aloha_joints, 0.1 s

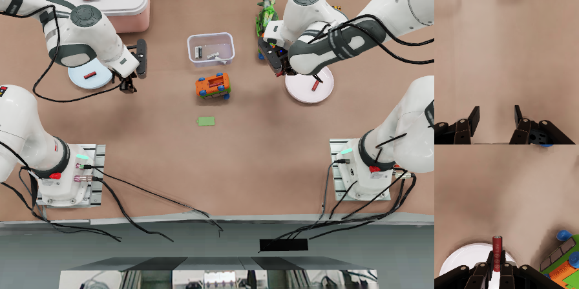R joints 67 -4 -26 -153 -8 148 -67, 305 -260 99, -1 -5 -100, 91 41 -3, 13. L joints 79 26 -109 -162 46 146 16, 271 285 101, 3 -5 -100, -100 -3 -2, 54. Camera -242 -14 1030, 28 0 -96, -2 -100 -1
[1.373, 0.461, -1.897, -2.828, 0.795, 2.556, 0.274, 0.61, 1.172, -0.068, -0.447, -2.671, -0.138, 2.579, -1.167, 0.15]

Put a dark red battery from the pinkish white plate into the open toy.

[1.475, 0.522, -1.927, -2.881, 0.849, 2.488, 0.311, 0.60, 1.257, 0.059, -0.342, -2.404, -0.156, 2.345, -0.848, 0.00]
